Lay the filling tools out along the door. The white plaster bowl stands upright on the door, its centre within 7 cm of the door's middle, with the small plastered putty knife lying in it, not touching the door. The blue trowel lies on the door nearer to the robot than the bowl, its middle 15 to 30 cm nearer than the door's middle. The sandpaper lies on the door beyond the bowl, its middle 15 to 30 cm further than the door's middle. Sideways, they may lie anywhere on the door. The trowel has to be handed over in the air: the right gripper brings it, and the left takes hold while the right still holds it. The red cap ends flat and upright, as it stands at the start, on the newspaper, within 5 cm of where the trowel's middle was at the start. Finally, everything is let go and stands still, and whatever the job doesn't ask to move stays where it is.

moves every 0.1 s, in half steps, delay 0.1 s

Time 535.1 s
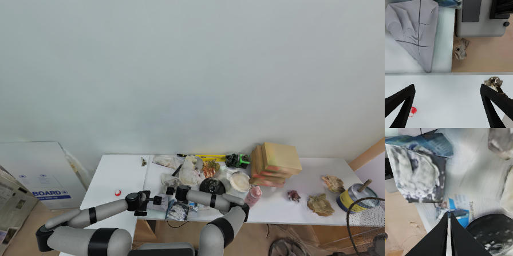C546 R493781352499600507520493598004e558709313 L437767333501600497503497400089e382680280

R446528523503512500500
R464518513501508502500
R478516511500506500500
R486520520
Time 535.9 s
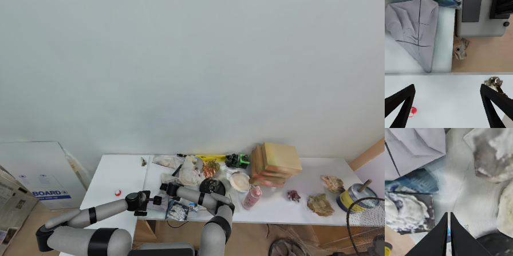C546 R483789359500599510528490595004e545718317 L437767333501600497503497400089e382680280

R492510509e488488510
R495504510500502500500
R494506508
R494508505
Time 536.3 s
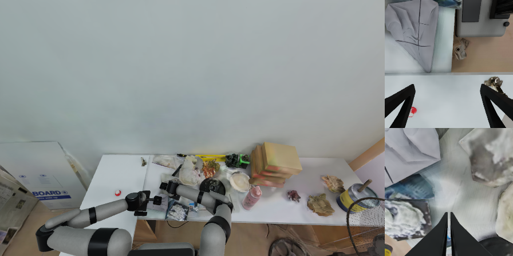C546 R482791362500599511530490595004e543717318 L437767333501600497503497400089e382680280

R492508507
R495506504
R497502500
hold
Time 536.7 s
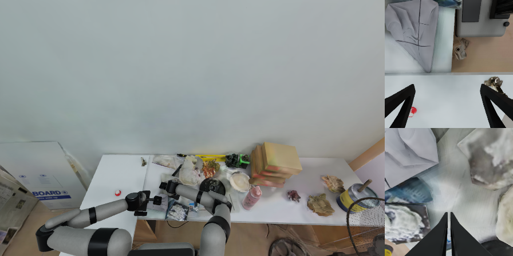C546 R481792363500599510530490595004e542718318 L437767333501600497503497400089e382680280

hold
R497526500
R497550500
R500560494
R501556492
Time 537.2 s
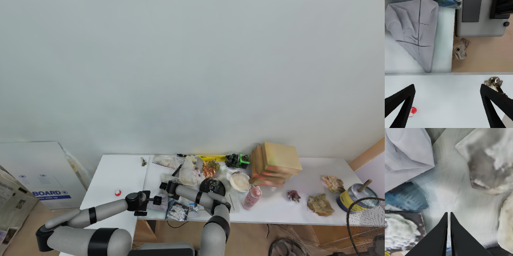C546 R481797364500599511530490595004e541719318 L437767333501600497503497400089e382680280

R497534497
R497520497
R496508495
R499506493
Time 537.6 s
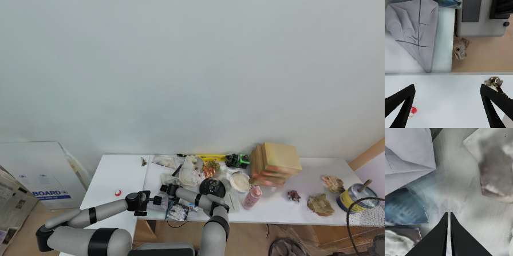C546 R481803363499599510530490595004e540722317 L437767333501600497503497400089e382680280

R501504486e501494502
R503504482e504494502
R500502479
R503500485
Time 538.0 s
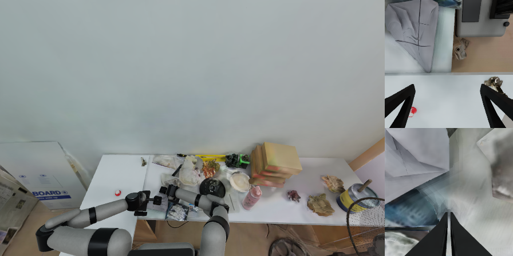C546 R480803361499599511530490595004e540722316 L437767333501600497503497400089e382680280

R504502478
R506504474
R506504474
R505506475
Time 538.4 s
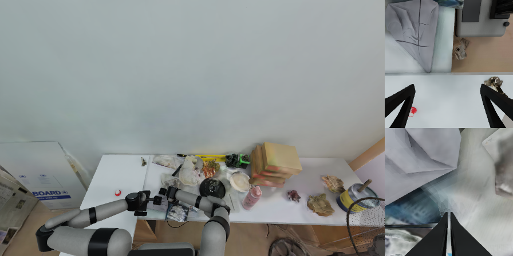C546 R479803357499599512529489595004e541723315 L437767333501600497503497400089e382680280

R506506479e504494502
R507504483e502488506
R506502495
R507502502
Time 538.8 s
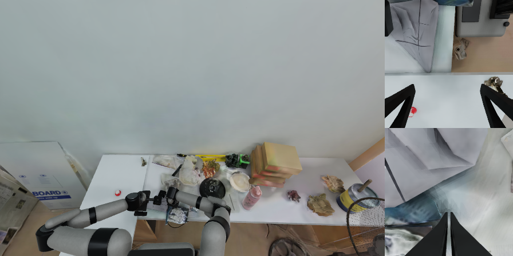C546 R479803354499599511530490595004e542723315 L437767333501600497503497400089e382680280

R505458503
R505412503
R502428509
R504474510
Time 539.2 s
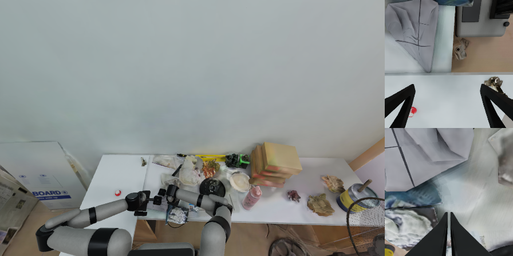C546 R478791356498599512529489595004e544720316 L437767333501600497503497400089e382680280

R510508494
R509508492
R509506495
R509506495
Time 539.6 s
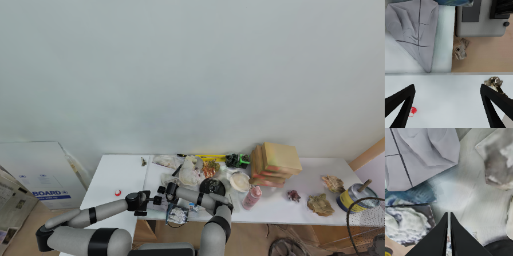C546 R479791356498599512529489595004e544719317 L437767333501600497503497400089e382680280

R506504495
R503502497
hold
hold
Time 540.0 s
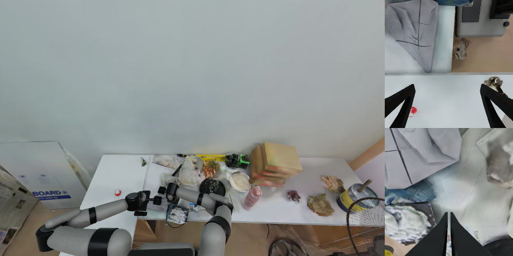C546 R480792355499599511530490595004e544719317 L437767333501600497503497400089e382680280

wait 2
R502500496501506504540 L501500502499496496468
R502498493501510510540 L503500500496492493468
R504496486499516520532 L504500502495484485482
R505492485498522525513 L507502502492478478500
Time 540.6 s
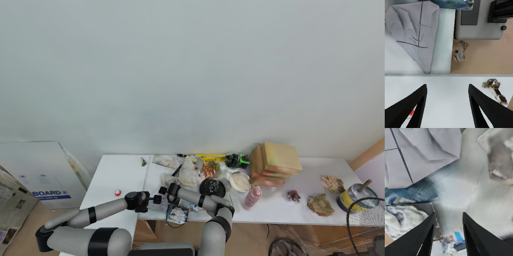C546 R480791354493599511536492593045e548724312 L438767333507600495509494401055e382680280

R509494479498526528505e545546448 L505504503490476477500e498488494
R509500474496524530500e543544442 L506506500489476478500e502484496
R507496478498524531500 L504498507492474478500
R507494483499526530500 L507492515493476477500
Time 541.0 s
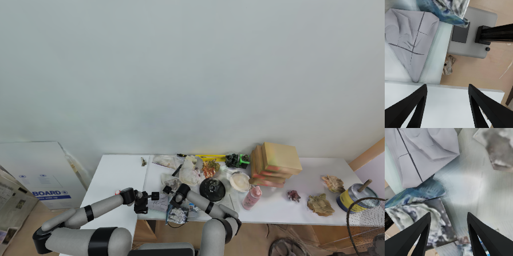C546 R482790350478597512551501586050e555732303 L440768332523597489522484404056e381680279

R503496476499524530500 L502500509492474478500
R504496478499524530500 L504506502489474478500
R507494481499526530500 L505502506490474477500
R506494482499526530500 L505500509490474477500
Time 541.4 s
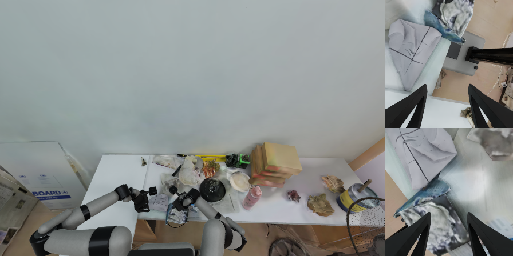C546 R484788346459589518565515574050e561742287 L443766334543589489536471411056e380680277

R504494478498524531500 L504502505490474477500
R506494479499524530500 L505502506492474478500
R507494481499526530500 L502502506492474478500
R504494478499526530500 L502502509490474477500
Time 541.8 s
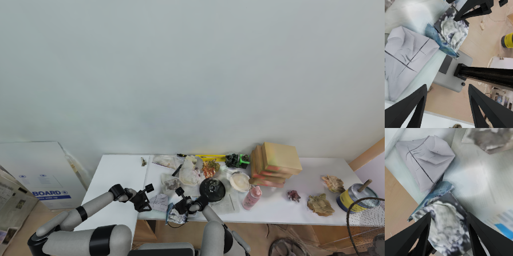C546 R485787343446580524571529564050e564746274 L445766334558581491544459420056e379680275

R507494478498526528500 L502502509490474477500
R506494476499524530500e487520411 L502502509492474478500
R506496479499524530500e515492429 L504502507490474479500
R503498476498526531500 L502502509489474478500
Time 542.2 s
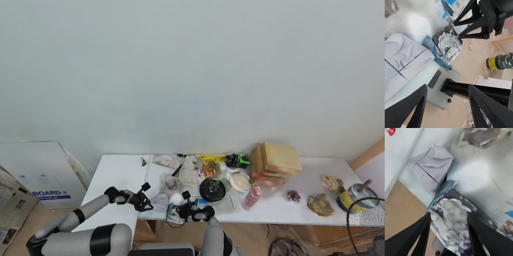C546 R487786339435568534574545550050e566747259 L447766335573569497548446432056e379681274

R509498477499524527500 L504502507490474477500
R510502475500522524500 L502502506490474477500
R509504471498522525500 L501502504489472478500
R508502472498524528500 L503506503489474478500
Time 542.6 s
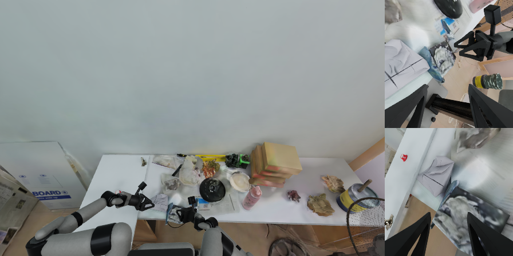C546 R488786335430554547571560536050e577737254 L449765337583555507549433444056e378682273

R505502469498522528500 L504506502489474478500
R504502470499522530500 L504504502489474478500
R501504470499524530500 L504504502488474476500
R503506473499524530500 L501506504488474476500
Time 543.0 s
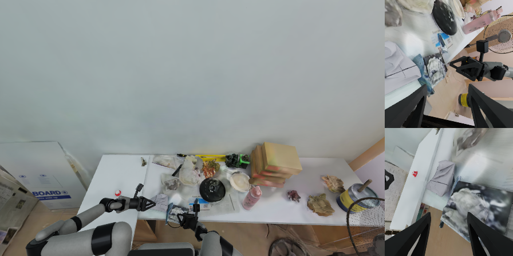C546 R489787329429540558562575524050e581731249 L451764338589541519545421458056e378684271

R506504476499526530500e501492486 L503506503488474476500
R509508477499526530500e502492496 L506502500488476476500
R506506476502522527500 L506500500489476475500
R510506484502526527500 L505500503489476475500
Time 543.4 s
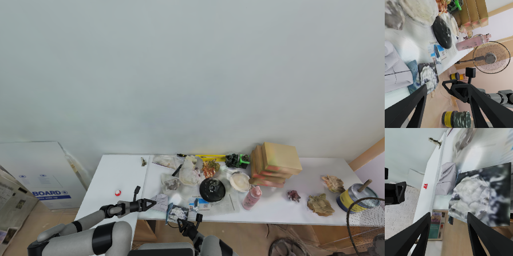C546 R490789323433526569548587513050e579731243 L452765340591528532537411473056e378687270

R503510473498526531500e481512472 L507502502489476475500
R505510472499526530500e482510482 L510500502489474475500
R510506481502526527500 L511498501488474474500
R512502487504528529500 L513496500489476472500
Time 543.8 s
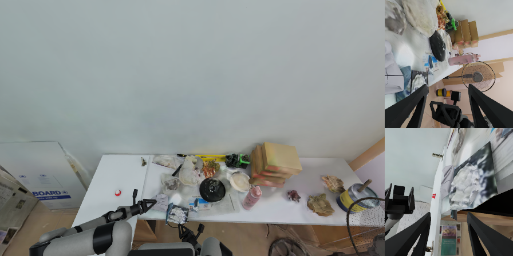C546 R491791317443513581528596505050e575733237 L453765341586514549523403488056e377689269

R504504486500518518500 L506498500494486484500
R504506486499516514500e492508507 L507500499495488485500
R506500492503518516500e495508515 L505496503496486483500
R509502495505516515500 L510498499493486482500
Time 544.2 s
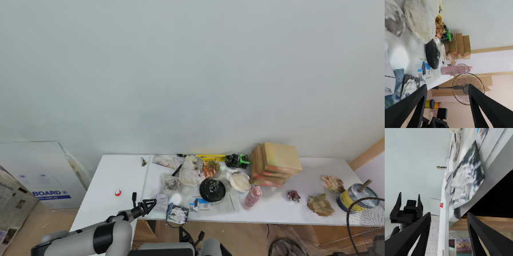C546 R491794311452508587515599500050e572735234 L453765342581507558514401494056e377692269

R508498506505510509500 L509498498496492490500
R504496502502508509500e498506513 L508496501498492491500
R504498499502506506500e503502516 L504496502499494493500
R505496506 L506498498
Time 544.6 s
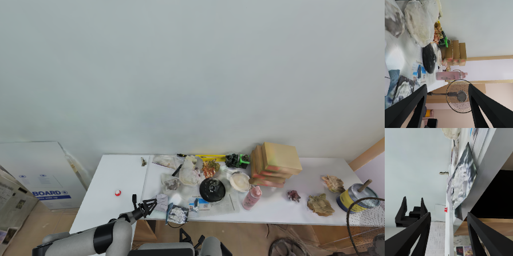C546 R491794310456505590508600499050e571736235 L454765342578505562509400497056e377693268

R509494513506502498500 L504498499
R505494509
R505494509
R504494507
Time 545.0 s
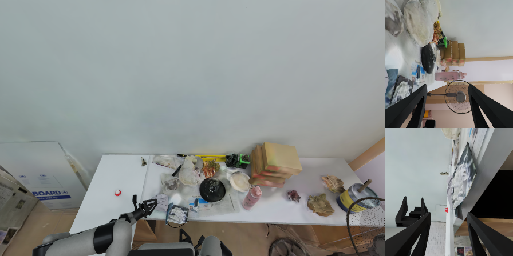C546 R492794311457504590508600500050e571736235 L454765342578504562508400497056e377693268

R502496506
R501498504
hold
hold
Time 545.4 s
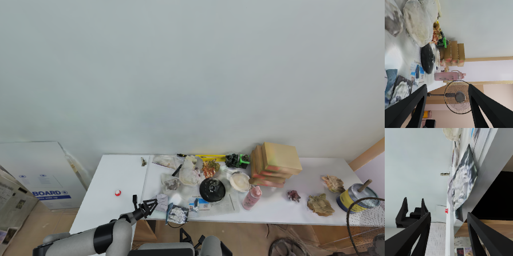C546 R492794311457503590509600501050e571736236 L454765342578504562507400497056e377693268

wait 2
R500510506498500504500
R499522511498498507500
R492538525498496510500
R488542532498494513500e486526536
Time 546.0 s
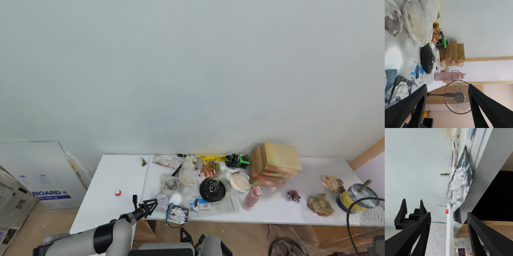C546 R492797313456502590506600501050e570738237 L454765342578504562507400497056e377694268

R489530530499496511500e490522540
R485512532500496506500
R479504528
R477504520
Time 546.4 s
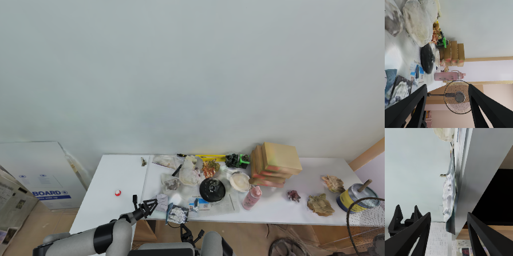C546 R491801321455499589501600502050e568742242 L454765342578504562507400497056e377694268

R482506513
R484506509
R485506505
R486504502
